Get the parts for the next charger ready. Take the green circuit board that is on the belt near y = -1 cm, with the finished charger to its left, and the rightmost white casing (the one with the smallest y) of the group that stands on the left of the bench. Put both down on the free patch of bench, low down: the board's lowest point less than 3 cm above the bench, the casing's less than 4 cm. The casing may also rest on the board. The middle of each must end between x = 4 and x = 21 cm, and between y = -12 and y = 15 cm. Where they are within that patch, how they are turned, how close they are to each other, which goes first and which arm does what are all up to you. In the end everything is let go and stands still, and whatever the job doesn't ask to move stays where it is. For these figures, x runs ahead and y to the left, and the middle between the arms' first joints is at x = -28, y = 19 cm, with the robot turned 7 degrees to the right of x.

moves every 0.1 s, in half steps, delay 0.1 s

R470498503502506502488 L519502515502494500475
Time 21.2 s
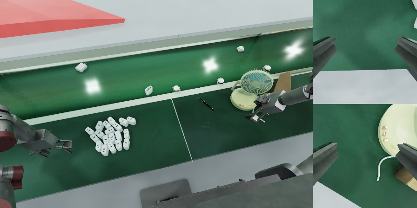C558 R621687355493595530558479579082e671644331 L397687299500600498598500518082e365639269

R437494508503510505488 L534502530503486503474
R399492518504512509491 L555502546505480505482e524476549
R379492526506516512500e382498567 L568500554505476505500e530466558
R369494536508520512500e384490558 L574500564509470506500
R368494546508522512500 L584502571511464507500
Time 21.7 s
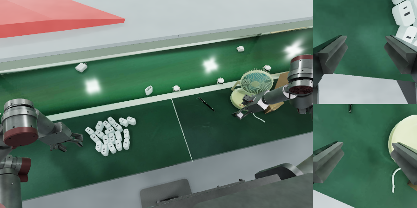C558 R600687359494594533572481567071e651647341 L411689310496600502592503539057e373636280

R367500554507526514500 L590502572510464509500
R370504558507528514500 L590502572508464508500e580466572
R374508567505528513500 L590504572510462509500e582460564
R379510573505528513500 L586502573512460509500
R386514578507528514500 L590502572510462509500
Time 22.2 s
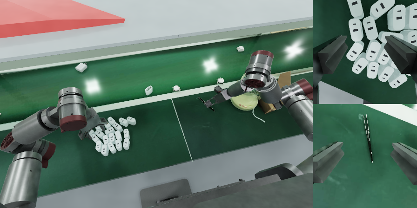C558 R570690375494592538589488543071e626646345 L435691328488599507571504571057e395631296

R389516583507528514500e406512479 L591504570508462508500
R394518586506526512500e401510473 L591504570510464509500
R395522583504526511500 L589504570510466509500
R400516578506522512500 L580504562509470506500
R406512571506520512500 L571502555507474506500
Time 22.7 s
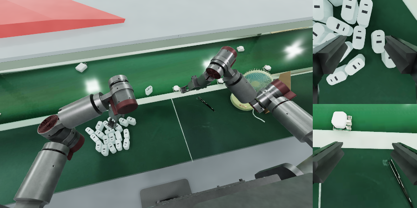C558 R545696398495590544598496519071e603646340 L457694345479597508544502590057e423624304

R424510554503512507500 L556500544505484503500
R436510537501504504500 L545498535503492503500
R460502515 L520498519
R480498497 L506494508
R492494498 L495496503
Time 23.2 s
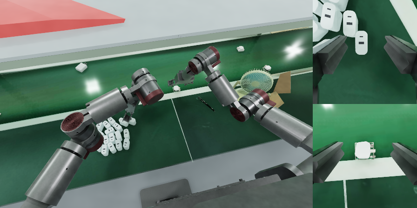C558 R533699407494589545599500513071e585643330 L467694352477597509537500593057e441619303

R495494503 L493498503
R495492503 L493498503
R496492501 L495496503
R496496501 L496498501
hold
hold
